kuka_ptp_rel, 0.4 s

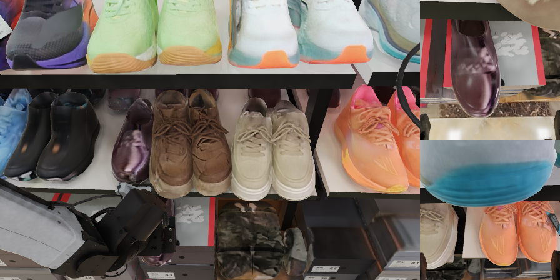R joints -18 51 65 -49 -15 -9, 274 -352 301, 83 1 -56, 0 -100 -1, 98. L joints -48 93 23 12 -26 -42, 252 138 -22, 65 -6 -76, -1 -100 8, 97. Camera -75 -16 546, 73 4 -68, 3 -100 -2

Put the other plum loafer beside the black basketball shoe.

L: PTP_REL {A1 -2.22, A2 13.14, A3 1.80, A4 3.32, A5 0.42, A6 -2.71}
L: GRIP(98.2)
